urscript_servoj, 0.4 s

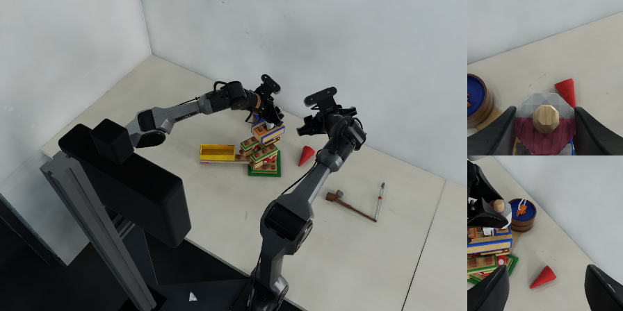R joints -6 91 -97 42 65 -67, 417 -209 376, 61 52 -59, 74 -64 20, 57. L joints -41 123 -125 14 54 -20, 468 -55 265, 64 -30 -71, -43 -90 -1, 40. Camera -346 -411 1176, 51 33 -79, 53 -85 -1
servoj([-0.1130, 1.5830, -1.6967, 0.7369, 1.1307, -1.1761]) # right
rq_move(106) # right
servoj([-0.7099, 2.1509, -2.1896, 0.2410, 0.9404, -0.3420]) # left
rq_move(152) # left

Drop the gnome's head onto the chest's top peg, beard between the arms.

servoj([-0.1130, 1.5830, -1.6970, 0.7370, 1.1307, -1.1751]) # right
rq_move(105) # right
servoj([-0.7126, 2.1538, -2.1485, 0.2687, 0.9054, -0.3842]) # left
rq_move(255) # left
